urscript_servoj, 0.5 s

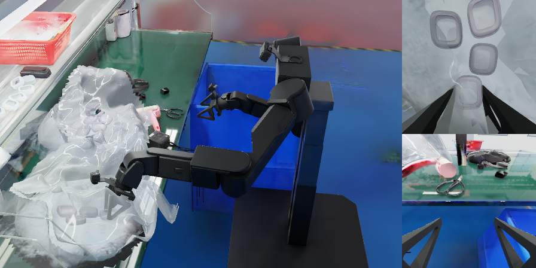R joints 15 5 -3 -123 -5 0 41, 368 -227 4, 92 0 -39, 1 -100 1, 99. L joints 67 -62 -68 72 62 37 -63, 528 593 120, 41 47 -78, 49 -84 -25, 47. Camera 103 1563 1107, 12 -82 -56, -99 -15 0
servoj([0.2541, 0.0883, -0.0438, -2.1413, -0.0841, -0.0064, 0.7133]) # right
rq_move(2) # right
servoj([1.1647, -1.0850, -1.1830, 1.2618, 1.0906, 0.6474, -1.0938]) # left
rq_move(134) # left

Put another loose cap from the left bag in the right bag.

rq_move(0) # right
servoj([1.2741, -1.0943, -1.1885, 1.3083, 1.0307, 0.6478, -1.2210]) # left
rq_move(145) # left
